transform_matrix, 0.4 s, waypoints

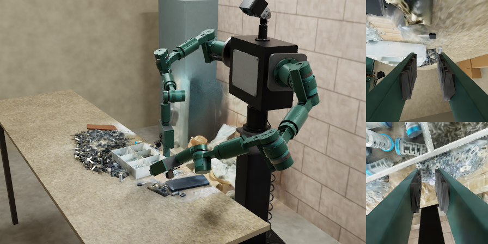R 405 -32 32, -1 1 -100, -12 -99 0, 17. L 528 202 94, 35 -74 -58, 91 42 2, 25. Camera 947 1676 862, -32 -88 -34, -94 34 0
right matrix: 0.993 -0.121 -0.005 0.405 -0.121 -0.993 0.005 -0.032 -0.006 -0.005 -1.000 0.032; gripper: 0.017
left matrix: -0.233 0.906 0.354 0.528 0.527 0.424 -0.737 0.202 -0.817 0.015 -0.576 0.094; gripper: 0.025

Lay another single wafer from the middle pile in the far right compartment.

right matrix: 0.993 -0.119 -0.005 0.405 -0.118 -0.993 0.006 -0.031 -0.006 -0.005 -1.000 0.025
left gripper: 0.026
